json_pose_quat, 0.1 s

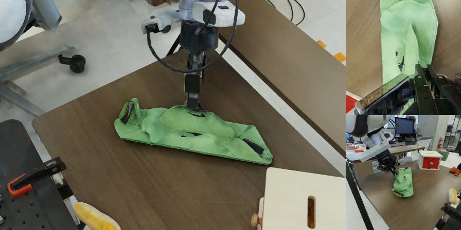R 639 154 46, -30 -40 -87, 52 69 -50, 11. Camera 299 -386 809, 30 54 -78, 88 -48 0
{"arm": {"position": [0.639, 0.154, 0.046], "rotation": [0.082, -0.306, -0.917, 0.243], "gripper": 0.011}}

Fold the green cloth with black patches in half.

{"arm": {"position": [0.638, 0.152, 0.045], "gripper": 0.045}}
